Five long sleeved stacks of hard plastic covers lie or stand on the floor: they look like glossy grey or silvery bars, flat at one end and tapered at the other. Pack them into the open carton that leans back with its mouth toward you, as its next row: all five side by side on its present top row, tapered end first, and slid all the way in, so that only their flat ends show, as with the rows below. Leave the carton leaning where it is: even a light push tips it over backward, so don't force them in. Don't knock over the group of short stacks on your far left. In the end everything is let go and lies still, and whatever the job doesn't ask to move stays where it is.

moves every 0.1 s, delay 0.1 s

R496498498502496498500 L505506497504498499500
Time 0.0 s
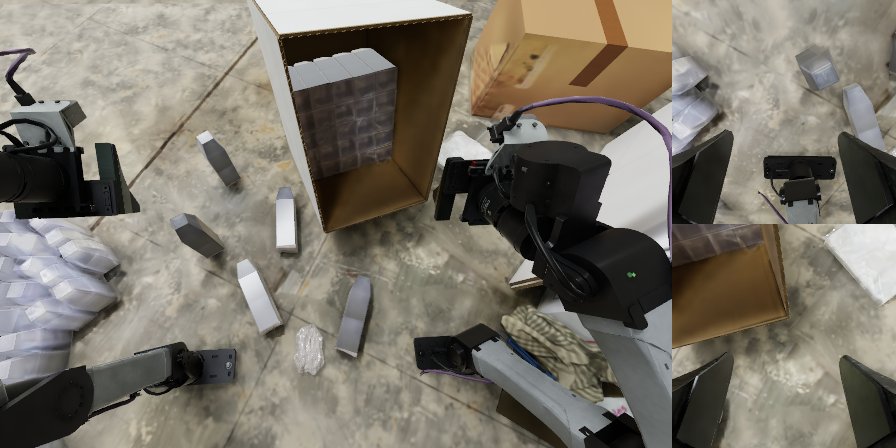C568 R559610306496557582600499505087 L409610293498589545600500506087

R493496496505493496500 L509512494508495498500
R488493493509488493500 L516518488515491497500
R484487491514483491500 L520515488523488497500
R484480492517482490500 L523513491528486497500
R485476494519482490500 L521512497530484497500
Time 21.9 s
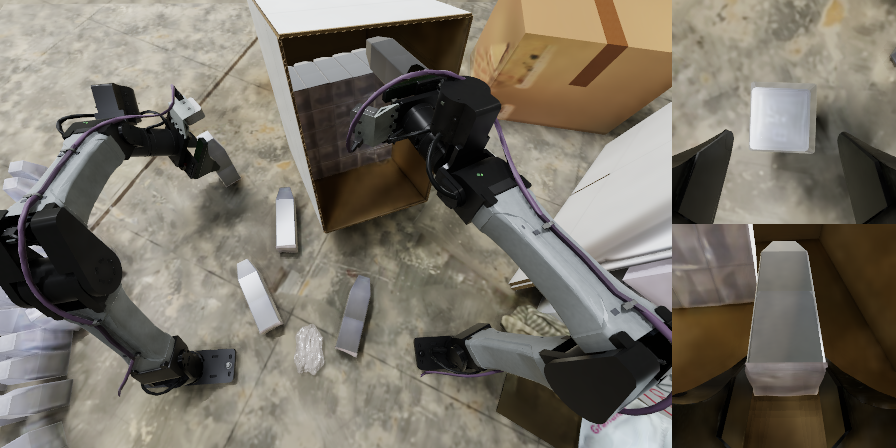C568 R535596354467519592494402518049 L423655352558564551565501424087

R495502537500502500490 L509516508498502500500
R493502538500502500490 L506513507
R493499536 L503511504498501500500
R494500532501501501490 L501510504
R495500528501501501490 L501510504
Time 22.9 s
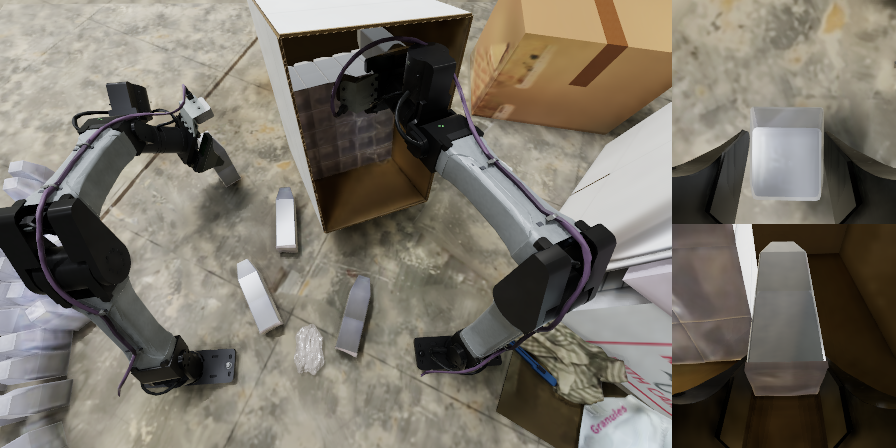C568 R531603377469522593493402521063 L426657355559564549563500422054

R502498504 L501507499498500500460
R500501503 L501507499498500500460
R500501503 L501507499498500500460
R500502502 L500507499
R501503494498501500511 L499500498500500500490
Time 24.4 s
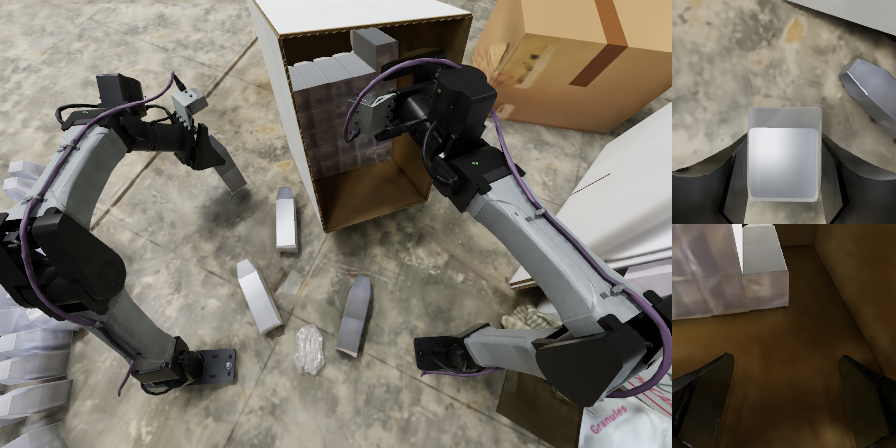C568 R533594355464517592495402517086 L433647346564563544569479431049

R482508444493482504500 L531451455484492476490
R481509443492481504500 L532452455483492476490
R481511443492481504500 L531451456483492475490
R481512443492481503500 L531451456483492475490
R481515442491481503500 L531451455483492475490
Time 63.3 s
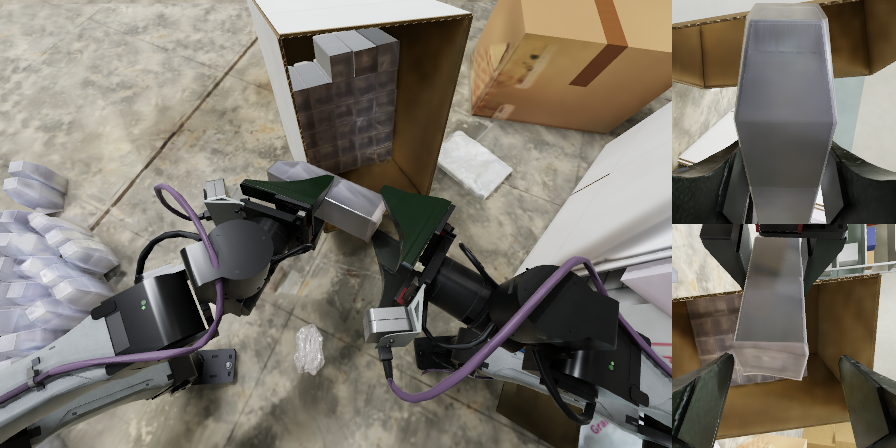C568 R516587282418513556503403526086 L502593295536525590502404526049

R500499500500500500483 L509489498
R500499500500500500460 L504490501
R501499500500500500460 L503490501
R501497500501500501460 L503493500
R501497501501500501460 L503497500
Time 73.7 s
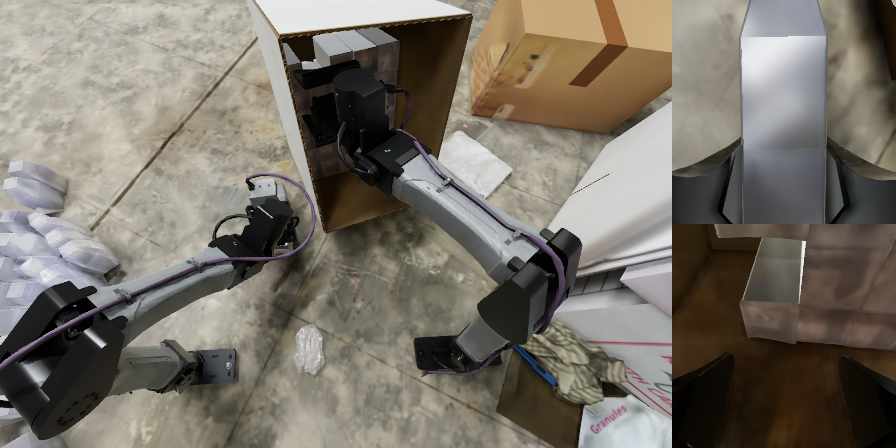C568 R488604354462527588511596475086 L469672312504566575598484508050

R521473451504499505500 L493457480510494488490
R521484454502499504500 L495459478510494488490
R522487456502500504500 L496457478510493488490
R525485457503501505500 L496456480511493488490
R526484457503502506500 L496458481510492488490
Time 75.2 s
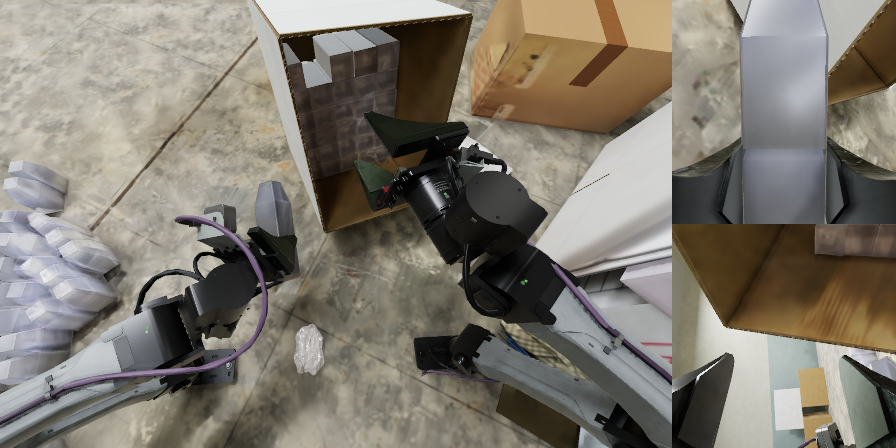C568 R515583309460507591491599488086 L480628287526535590585448496050

R530510464497504501500 L504442493511494483490
R529513465497504500500 L505442494511494482490
R526514470496504499500 L509440497510496481490
R523517475496504498500 L513441500509497481490
R521519480496504497500 L516442503508498481490
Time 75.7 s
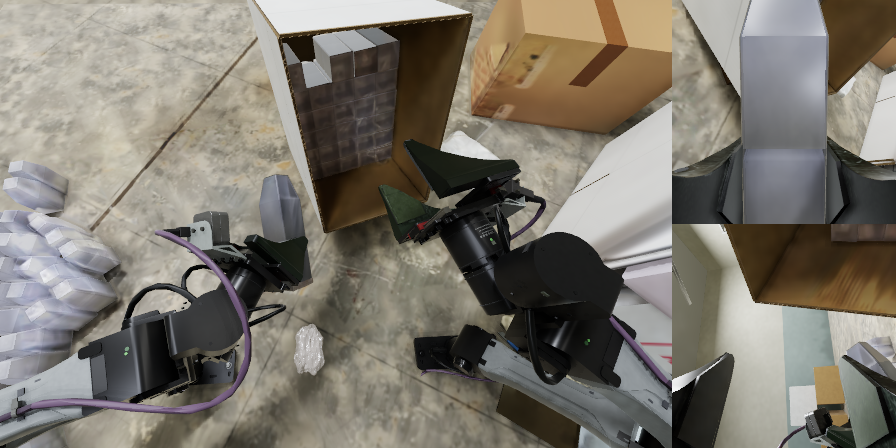C568 R524578295460501592483598492086 L486613283531524592579439489050

R516522485496504496500 L516449504507499482490
R514521489496504496500 L513455504506499483490
R510521494496503496500 L516454509505501483490
R507522497496502495500 L523450513504503481490
R505521498496502495500 L527447515503505480490
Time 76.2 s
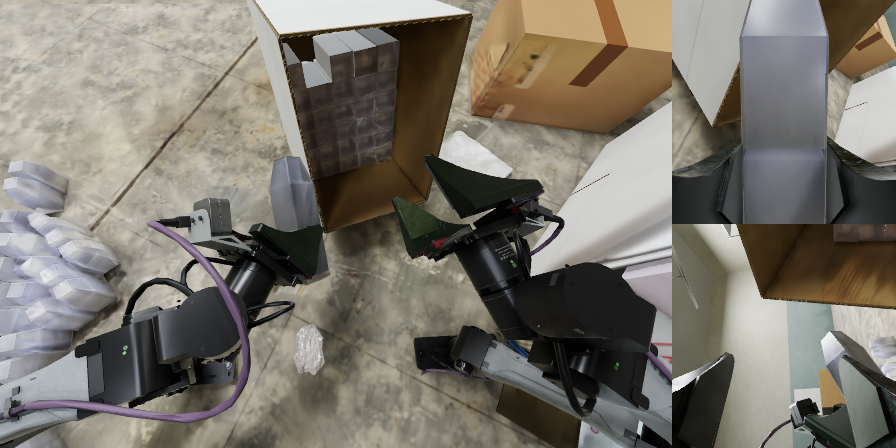C568 R528578290463500593481598492086 L494602284536517592572432484050

R505521498496501495500 L527448520501506478490
R505520498496501495500 L527449523500506477490
R504519497496501496500 L526450525499506476490
R503516498497501496500 L525455528498504473490
R502510499 L522458532496501470490
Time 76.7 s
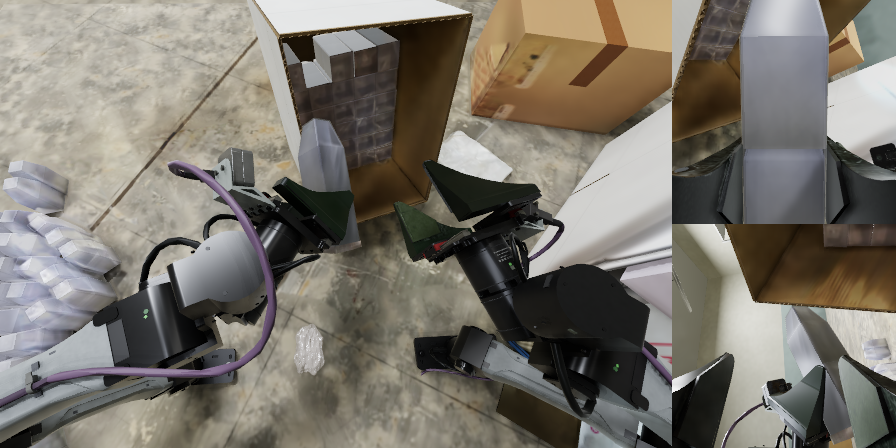C568 R529581290464503593484598490086 L505591293543515589562423483050

R501505500 L516461527497499472490
L513464527498495470490
L509465524499491470490
L504465521500491473490
L501468521501487473490
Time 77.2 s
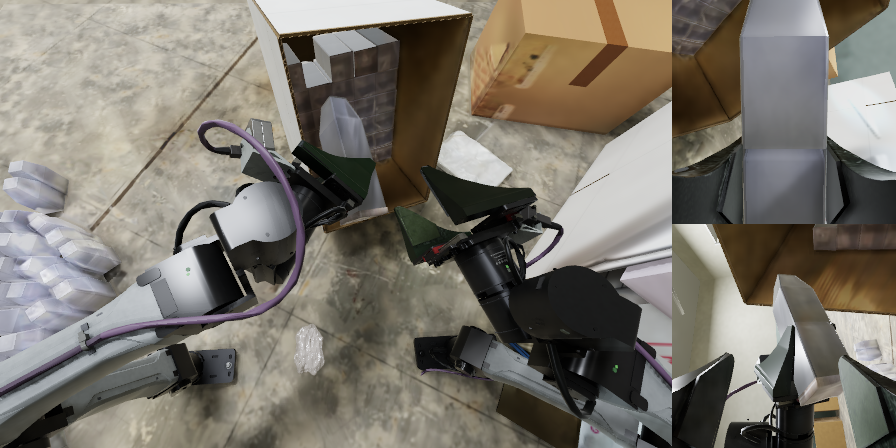C568 R529583290464506593486598489086 L513589303543514589546412492050

L496468521501483473490
L494468520502482474490
L494471517502482475490
L494471513503482476490
L495472510503483476490
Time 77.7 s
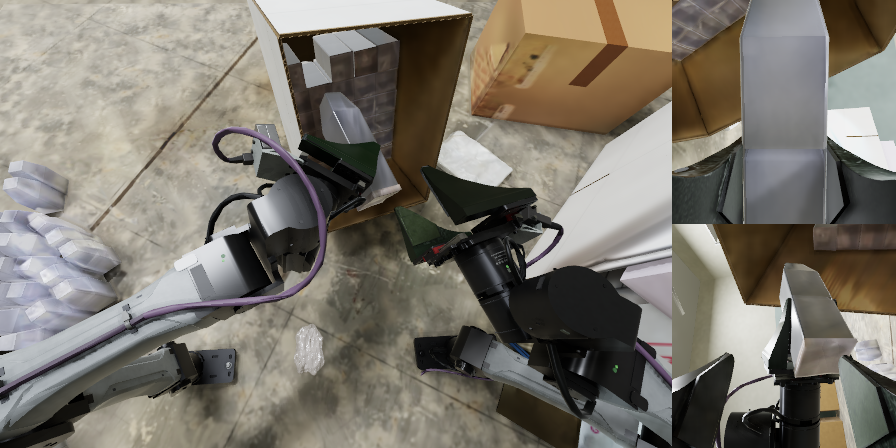C568 R529583290464506593486598489086 L515590309532513594533406502050

L494472509504485478490
L493474509503484478490
L494475508503483478490
L495476507503484479490
L493477505503488482490
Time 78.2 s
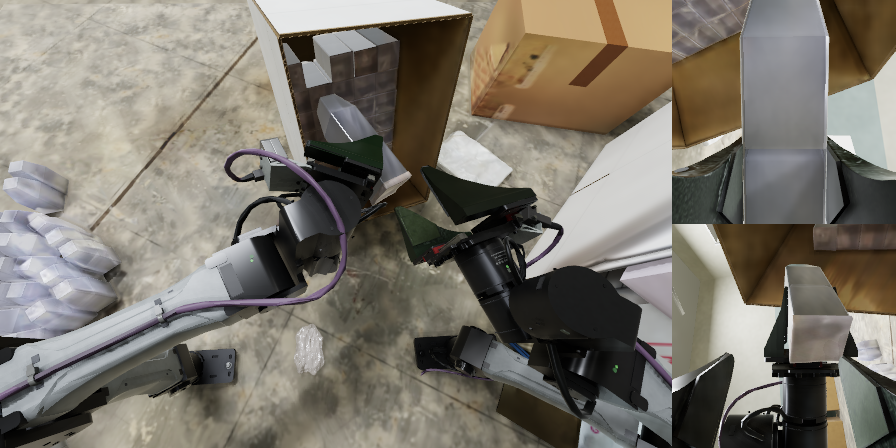C568 R529583290464506593486598489086 L517590312519511598520402507050

L490477504504491485490
L489475503504493487490
L490475502504494488490
L491476502504495489490
L493478501504496490490
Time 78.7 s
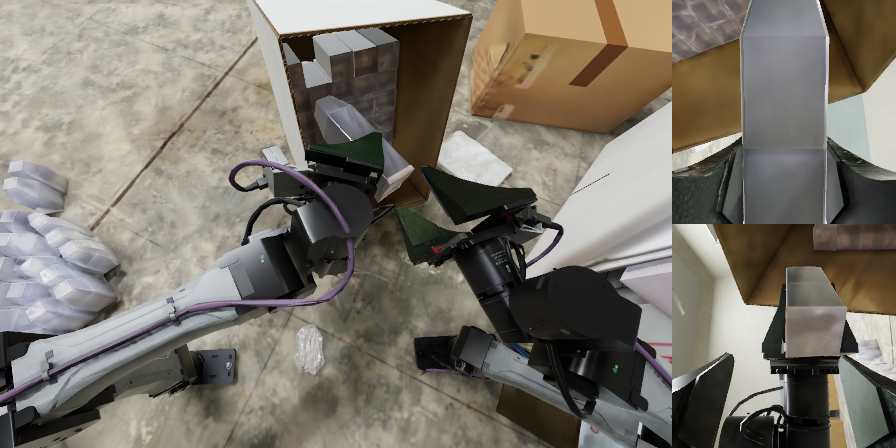C568 R529583290464506593486598489086 L517589313514509599513401508050

L495484500503497493490
L496489499502499496490
L498493499
L499496498
L499498498
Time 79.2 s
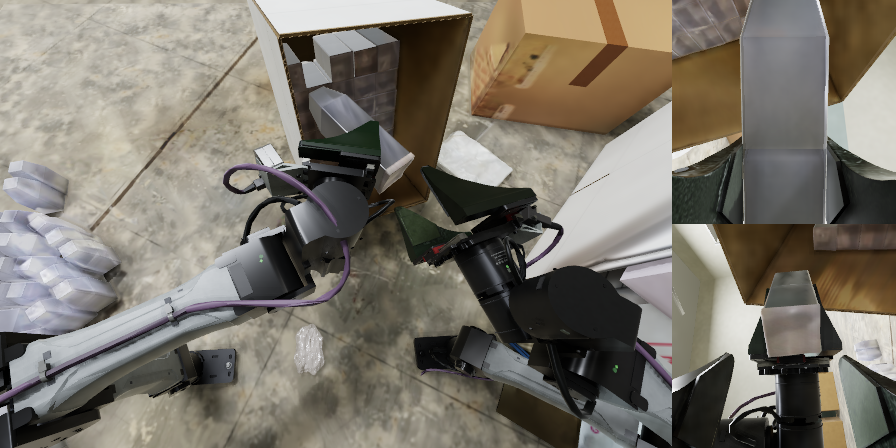C568 R529583290464506593486598489086 L516585313511506599506400505050

L499498498
L499498498
L499498498
L499498498
L499499498
hold
L501502499
L502504500
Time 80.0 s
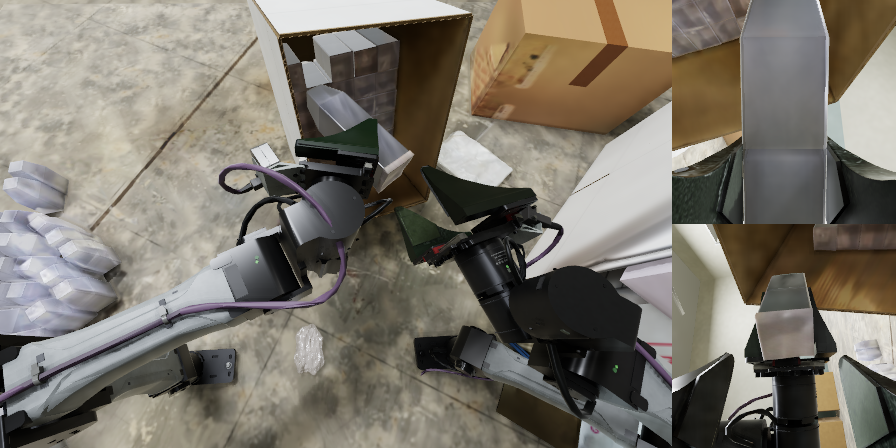C568 R529583290464506593486598489086 L515583313511505599504400504049

L502504500
L502504500
L502504500
L502504501
L502504500
L501504500
R500502499502500496500 L504503499
R500503499503499492500 L507502497500501500490
R500504500504499490500 L514502490500504500490
R500505500504500489500 L521503485500505501490
R500504500503500491500 L525503481500506501490
R500503500502500494500 L526503480500507500490
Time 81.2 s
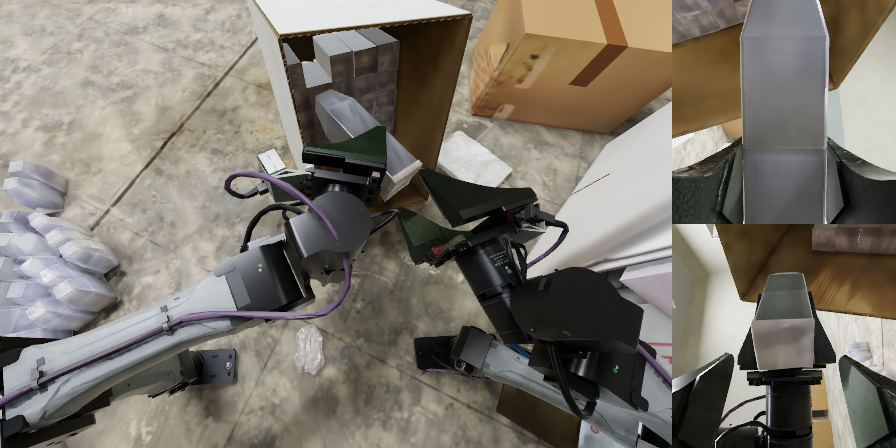C568 R529583290464505593492599492086 L519583309515505599505400504049

R500503501501500496500 L522503484500505500490
R500502501501500497500 L519502489500504500490
R500502500501500497483 L513502495
R500502500501500498483 L510503500
R500502500500500498460 L508504503
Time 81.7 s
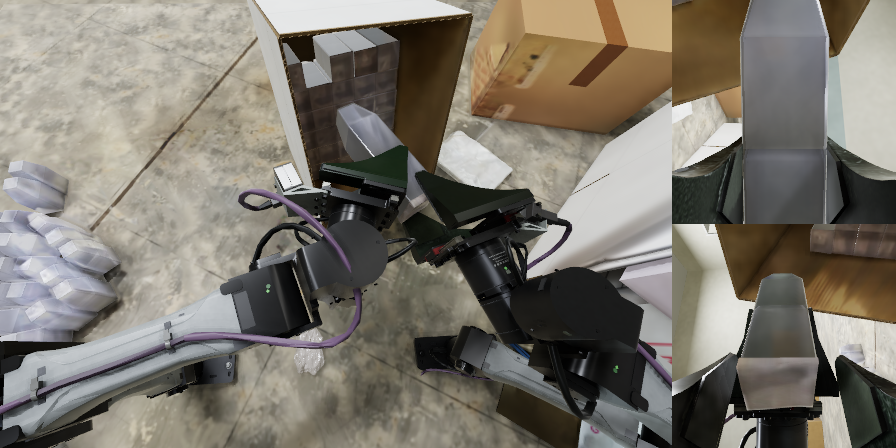C568 R529584290464505593496600493075 L524582301522504597504400503049

R500501500500500499460 L507505504
R501500500500500500460 L507504504
R501502500499500499460 L506503504
R500503500499500499460 L506503504
R499503500499499499460 L505503504
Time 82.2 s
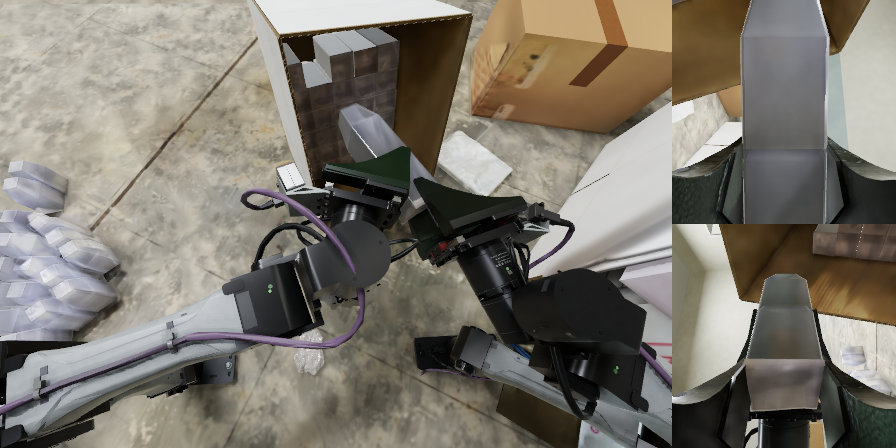C568 R530583290465504594495600494049 L525583301523505597505400504049

L502503503500499500538
R498501498 L499503502499500500538
R497500498 L493503498499500501534
R498498499 L489503495
R503497500 L478503488499501501500
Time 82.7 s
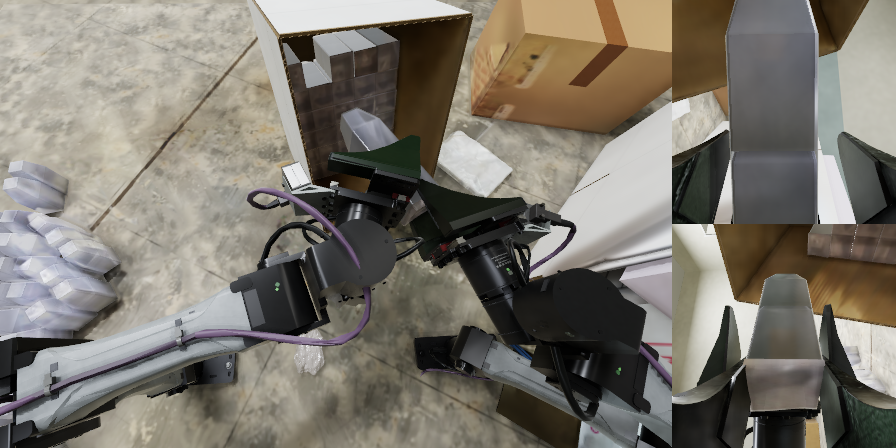C568 R530584290464505593497600493049 L527583302523504597504400503087

R508497501 L468503482
R508497511500502500490 L460501476
R505497521499504499490 L459497473
R496495529499504499490 L460502474
R487490533500503499490 L461510477499499503500
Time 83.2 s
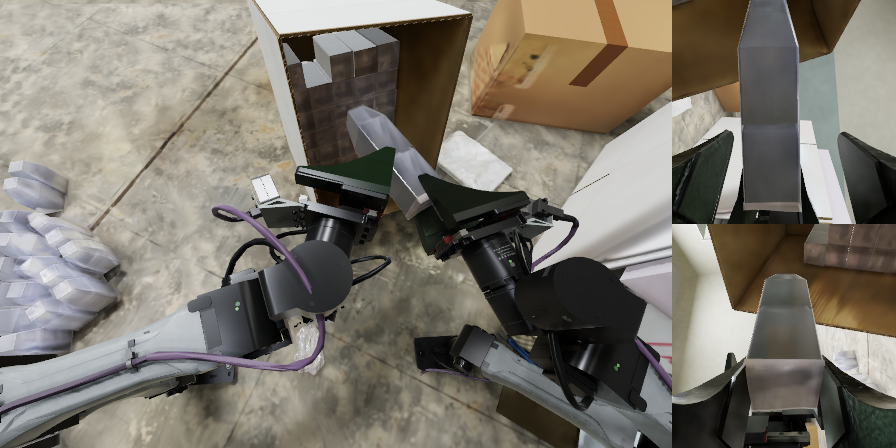C568 R532586294467508594499600491049 L517581295525503597502400503087

R480484535501502500490 L464517481499497505500
R480475534503503503490 L466519484499497505500
R481467533505504506490 L471518487498496505500
R482463533507504507490 L473516490498496505500
R483462535507505508490 L480514493498497505500
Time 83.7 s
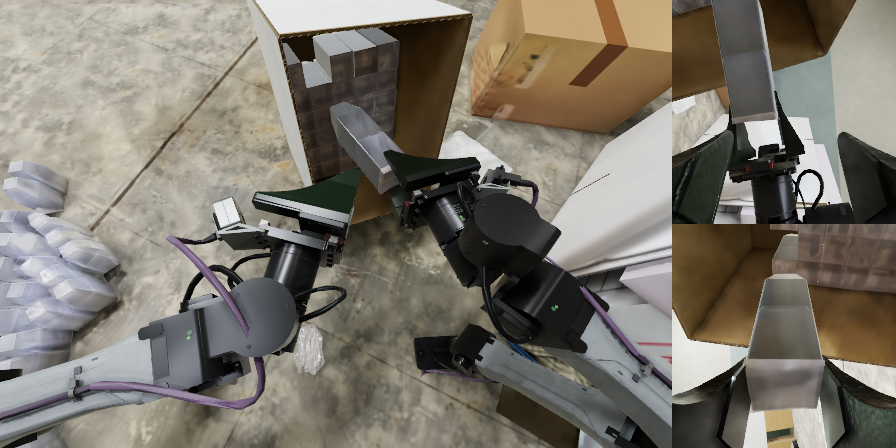C568 R523592307472520594509598482049 L508582289525502597500400502087

R483465537507506507490 L483517496498497506500
R484468535507505506490 L487518497498498507500
R487470531507505506490 L489518497498498507500
R492470526507505507490 L489516497498498507500
R494470522507504507490 L489515497498498506500
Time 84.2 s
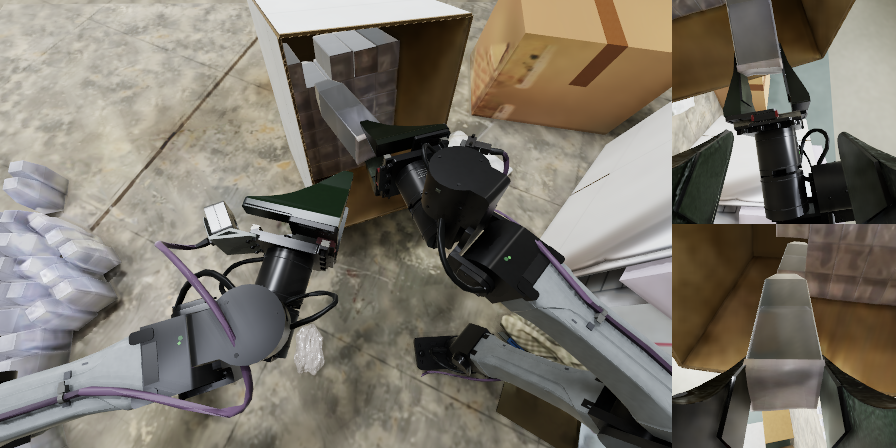C568 R515591319475521594510598481049 L506582288524502597500400502087

R496470520508504507490 L490513498499498505500
R497471519507504507490 L493509499499499504500
R497472517507503507490 L497505500
R498472514507503507490 L500502500
R499473513507503507490
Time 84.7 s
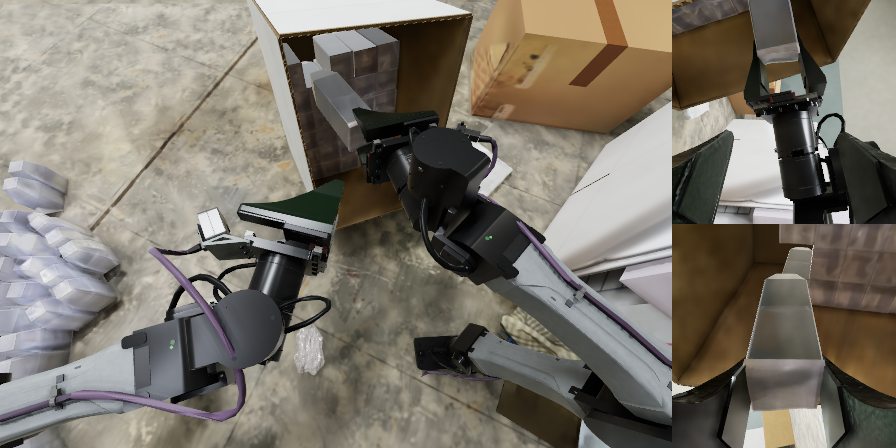C568 R513591325476521595509598480049 L503586287523505597505400504087

R499474513507503507490
R499475515507503507490
R499475514507503507490
R499474512507502506490
R499472509508502507490
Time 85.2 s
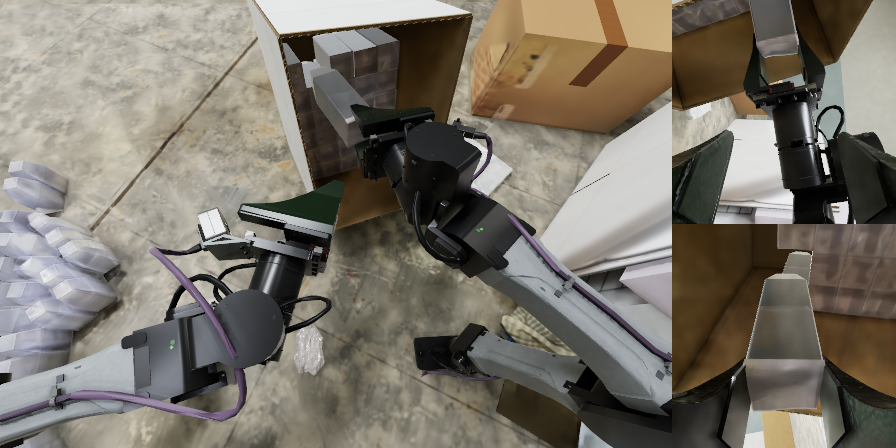C568 R512592327478522595509598480049 L503586287523505597506400504087

R500471508508502507490
R501472507508502507490
R501473507507502506490
R501474507507502506490
R501477506506502505490
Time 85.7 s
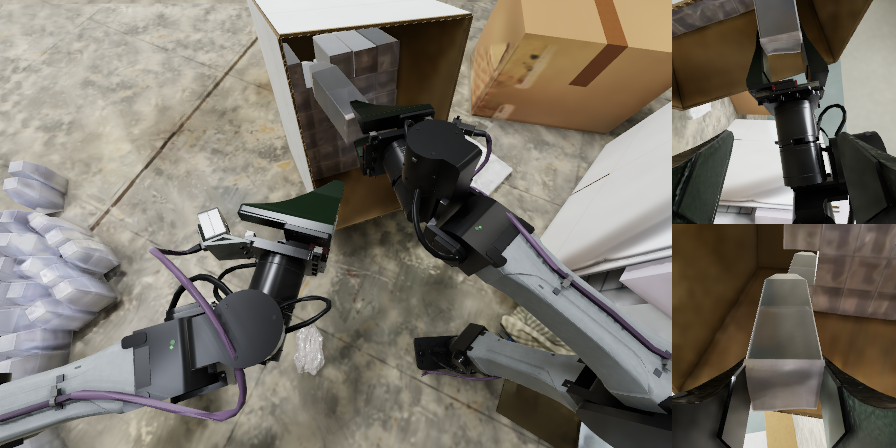C568 R512590328477519596507598482049 L503586287523505597506400504087

R501484504504501504490
R501492502502501502490
R500498501
R500501500
hold
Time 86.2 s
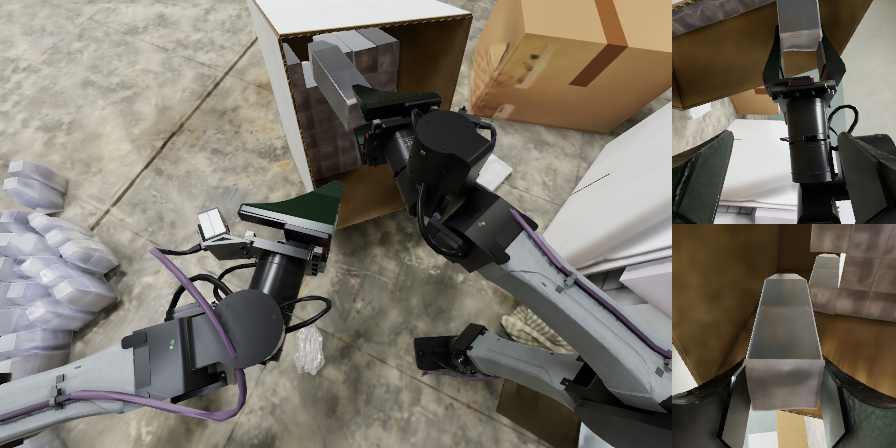C568 R512585329477513596503599487049 L503586287523505597506400504087

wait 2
R501502505499501499490
R501503510499502499490
R498508520498503498490
R494513527497503497490
R490517532496503497490
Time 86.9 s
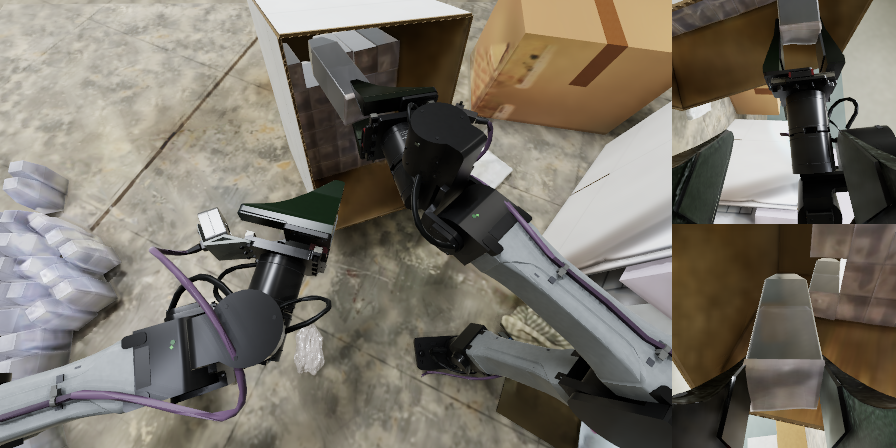C568 R511585333479514597504599486049 L503586287523505597506400504087

R488519533496503497490
R487518533497503497490
R488518532497502497490
R488516533497503498490
R489516533498503498490
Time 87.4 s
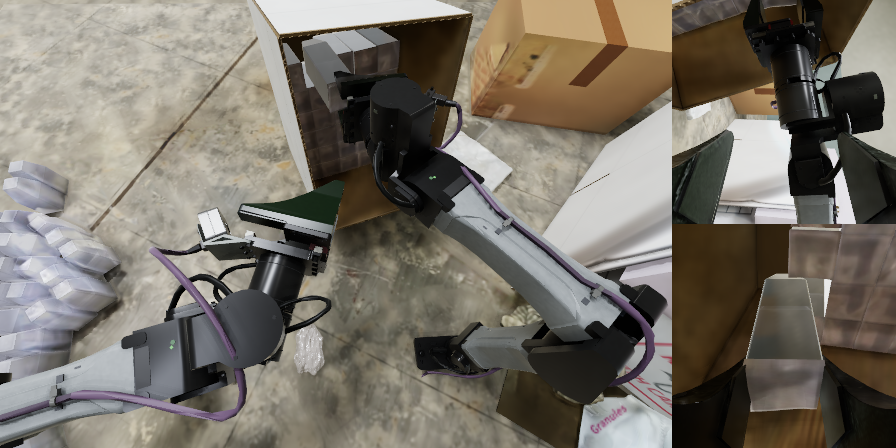C568 R505593347483520596508598481049 L503586287523505597506400504087

R488516533498502498490
R489518533498502498490
R491516531498502499490
R491515528
R493512522499501499490
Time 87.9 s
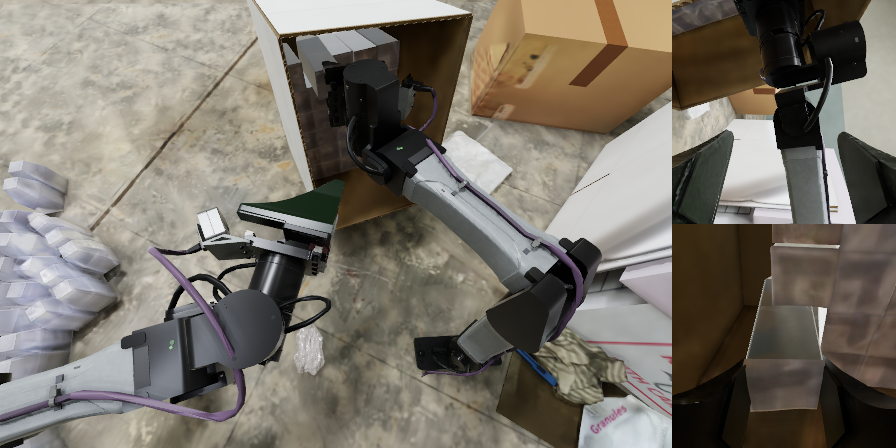C568 R500599360486523596509597478049 L503586287523505597505400504087

R493510518
R496507511499501499528
R498505506499500499528
R501504503499500499525
R501509502
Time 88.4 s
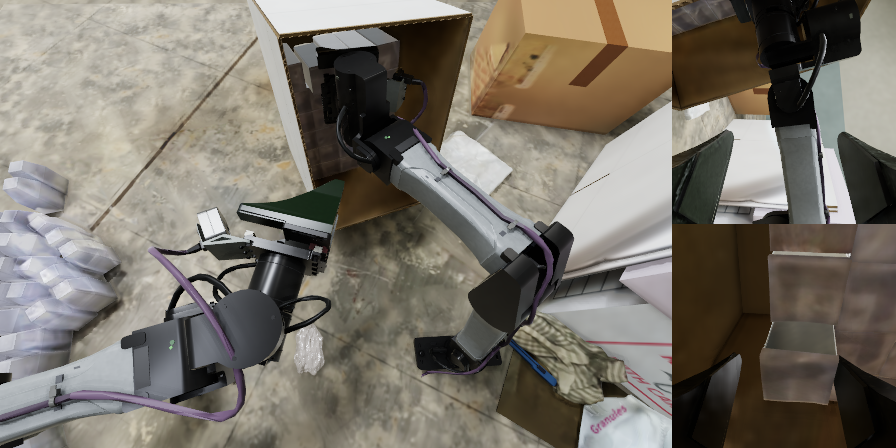C568 R497600365487522597508597479075 L503586287523505597505400504087

R501512501497500498500
R501513501497500498500
R501513501497500498500
R502510494497500498511
R503508487497499498511
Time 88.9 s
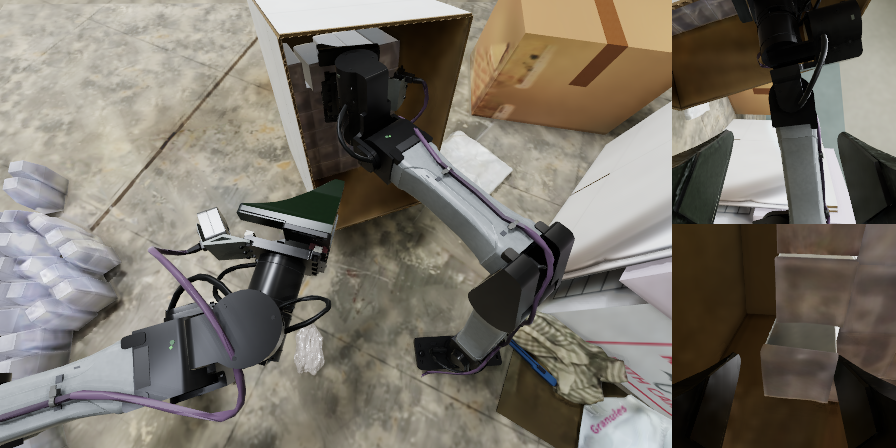C568 R498599366487521597507598480078 L503586287523505597505400504087

R504504475498498498507
R506497464498497499500
R510482455501496501500
R509469450503495503500
R511472449503495504500
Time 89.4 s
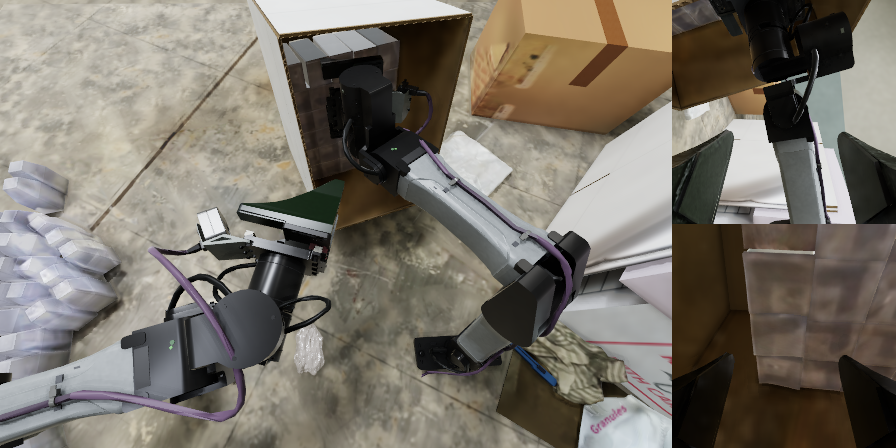C568 R500603359487525596510597476086 L503586287523505597505400504087

R511479451503495504500
R512488453501495504500
R512489454501495504500
R512488457502496505500
R511488460502496505500
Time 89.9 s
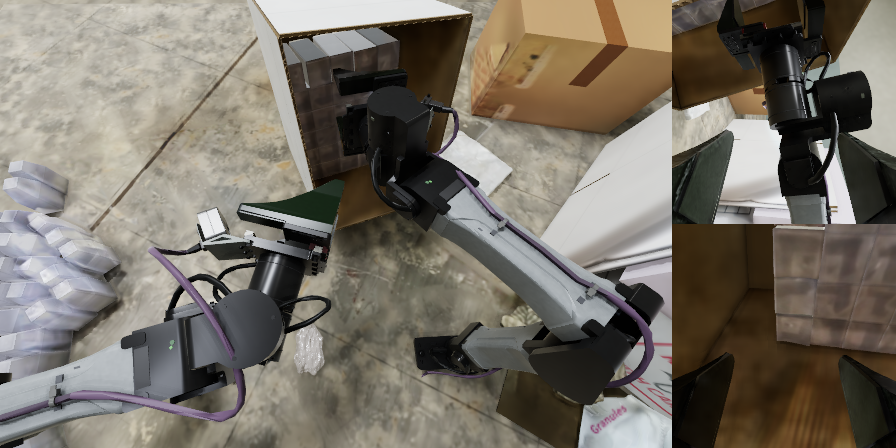C568 R506596344482521596508598480086 L503586287523505597505400504087

R508491466501496505500
R506494472501496505500
R505497475500497504500
R504498477500497503500
R502497478500497503500
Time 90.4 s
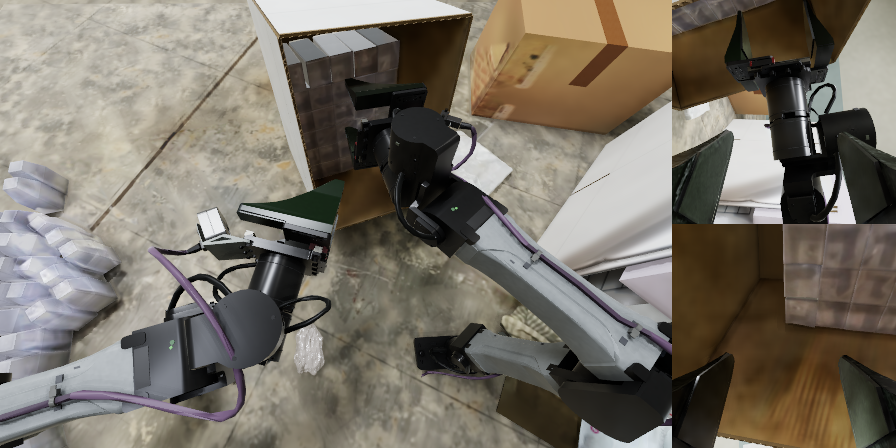C568 R510593335480518596504598482086 L503586287523505597505400504087

R502498481500497503500
R503499482500497502500
R503500482500497502500
R503499481500497502500
R502498481500497503500
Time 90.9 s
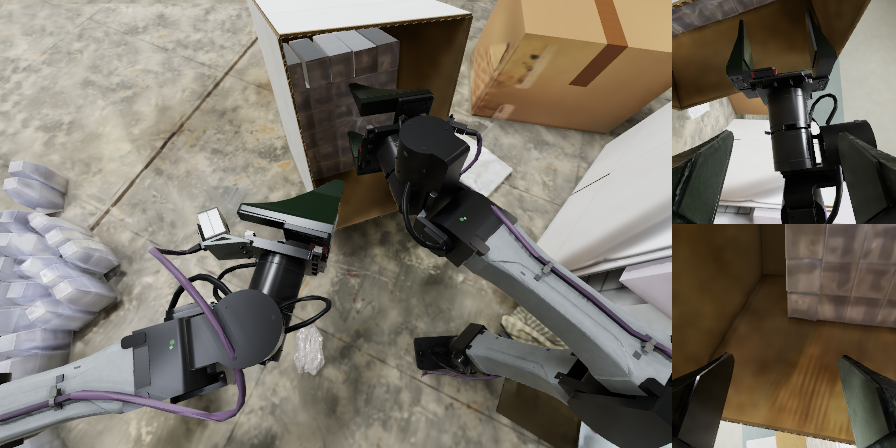C568 R511592332479517596503598483086 L503586287523505597505400504087

R501498484500497502500
R500500486499497502500
R500502488499497501500
R499502488499497501500
R499502488499497501500
R500502488
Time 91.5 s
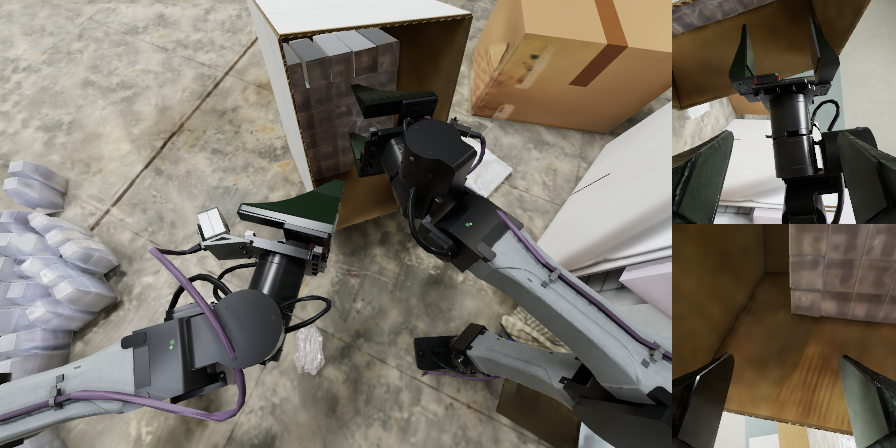C568 R512591330478517596502599483086 L503586287523505597505400504087

R499502490
R499502494
R499504497
R499505499
R500504500
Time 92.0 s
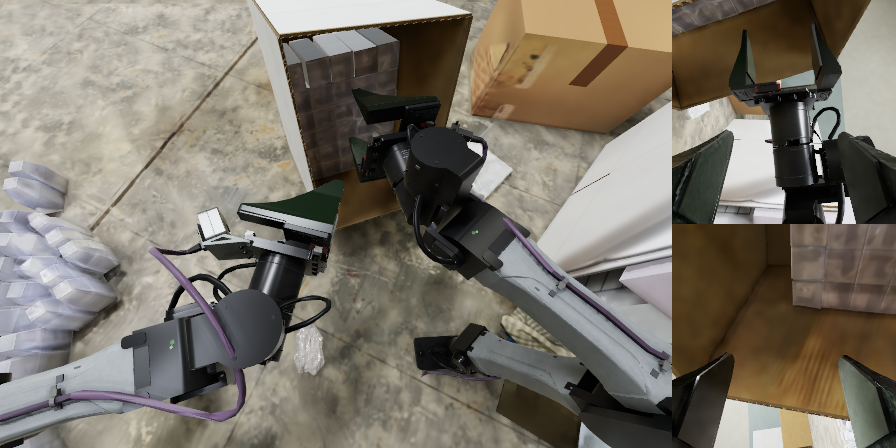C568 R512590328475516596500599484086 L503586287523505597505400504087

R500503500
R500503500
R501503500
R501503500
R500502500
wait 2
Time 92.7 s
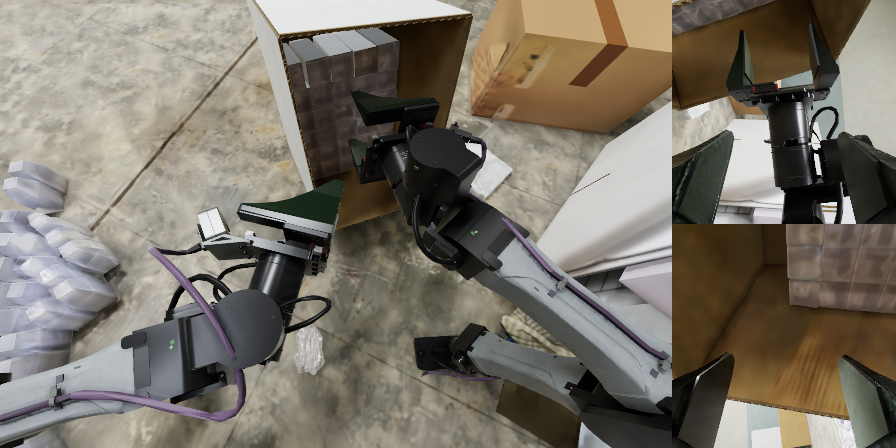C568 R512591327475517595501599483086 L503586287523505597505400504087

hold
hold
hold
hold
hold
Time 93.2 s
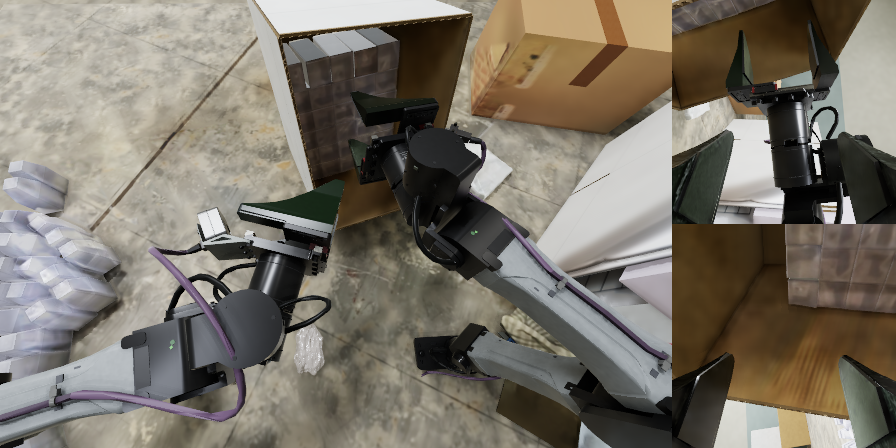C568 R512591327475517595501598483086 L503586287523505597505400504087

hold
hold
hold
hold
hold
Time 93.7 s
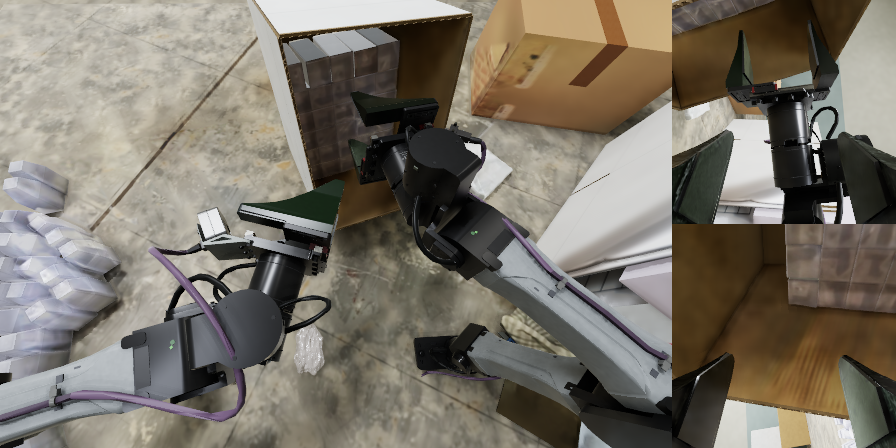C568 R512591327475517595501598483086 L503586287523505597505400504087

hold
hold
hold
hold
hold
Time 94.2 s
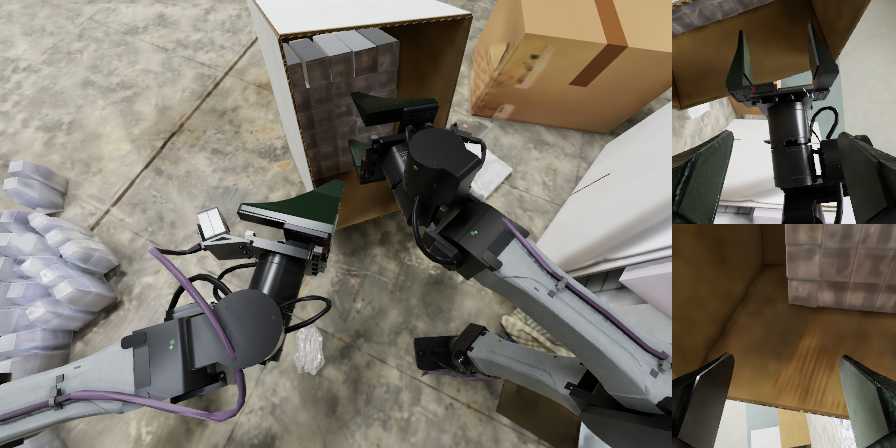C568 R512591327475517595501598483086 L503586287523505597505400504087

done
